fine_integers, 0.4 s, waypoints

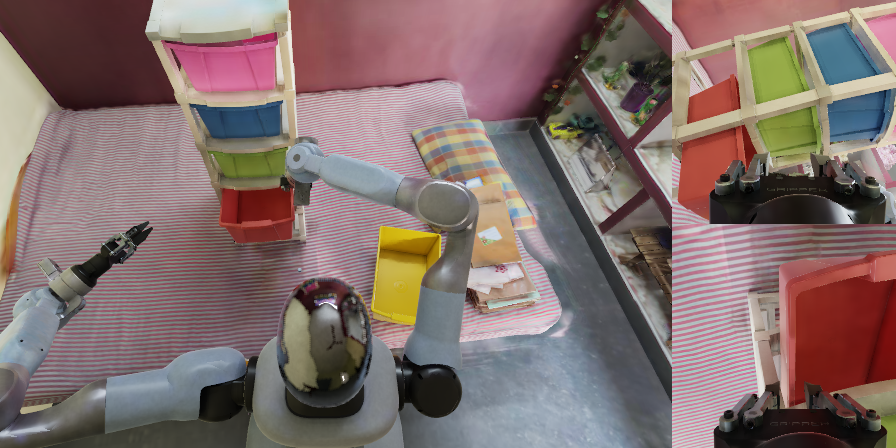R 586 106 363, 39 20 -90, -7 98 19, 25. L 397 474 454, 76 -65 0, -17 -20 97, 43. Camera -111 -1 1313, 52 -3 -86, -1 -100 2
58630,10553,36329,-414,27194,2797,2507,39689,47448,45353,15698,4898,8765,4294

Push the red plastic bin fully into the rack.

53642,11614,40329,-389,27213,2838,0,39718,47418,45303,15685,4893,8767,4336
